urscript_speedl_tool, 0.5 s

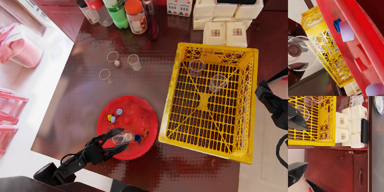R 307 481 160, 18 62 76, 97 0 -24, 70. L -197 612 26, 89 8 45, -37 -47 80, 47. Camera 722, -18 94 30, 98 19 0

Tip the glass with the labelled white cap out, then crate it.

speedl(in_tool([0.000, 0.000, 0.000, 0.00, 0.00, 0.00]), a=5) # right
rq_move(82) # right
speedl(in_tool([-0.001, 0.000, 0.000, 0.01, -0.01, 0.00]), a=5) # left
rq_move(196) # left
